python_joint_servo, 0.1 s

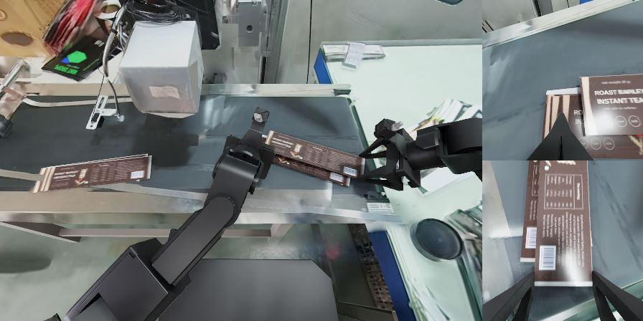R joints -9 48 14 -100 -56 54 64, 449 -248 23, 19 54 -82, 94 -33 0, 60. L joints 7 -5 -43 107 -5 21 -58, 512 -5 18, 78 -23 -57, -35 -93 -10, 0. Torso joints 142. Base. Camera 219 26 445, 50 0 -86, 1 -100 0
right.servo_j([-0.158, 0.833, 0.243, -1.745, -0.974, 0.936, 1.115])
right.gripper.move(0.060)
left.servo_j([0.123, -0.086, -0.749, 1.865, -0.088, 0.373, -1.005])
left.gripper.move(0.000)
torso.move(0.142)
base.move(0.000, 0.000, 0.000)

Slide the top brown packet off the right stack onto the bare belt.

right.servo_j([-0.271, 0.826, 0.291, -1.661, -1.000, 0.955, 1.148])
right.gripper.move(0.055)
